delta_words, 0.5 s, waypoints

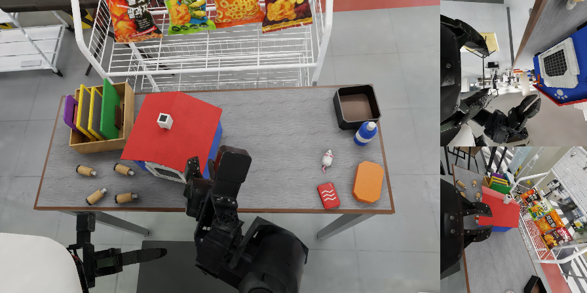R -114 641 224, -21 64 74, 91 41 -9, 25. L -215 762 46, 98 13 18, 15 -99 -8, 93. Camera 839, -11 92 37, 99 12 0

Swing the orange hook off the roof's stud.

R left 35 down 37 near 47 tipnear 12 cw 2 tipleft 8 close 1
